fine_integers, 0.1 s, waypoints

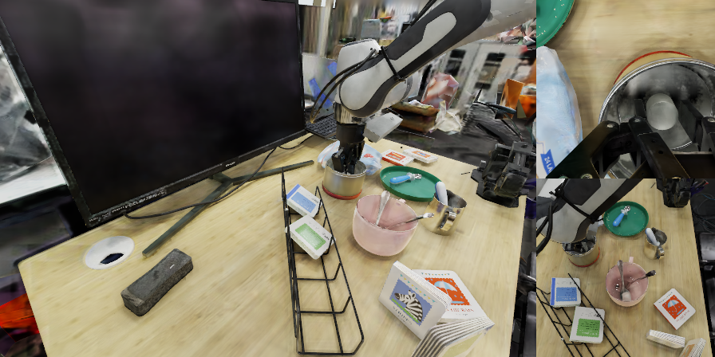R 638 -123 54, -9 -7 -99, 2 100 -7, 37. Camera 372 522 439, 57 -63 -53, -73 -68 3
63803,-12306,5409,-423,-30504,1078,3725

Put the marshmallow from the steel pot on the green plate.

63820,-12291,5320,-423,-30514,1081,2041
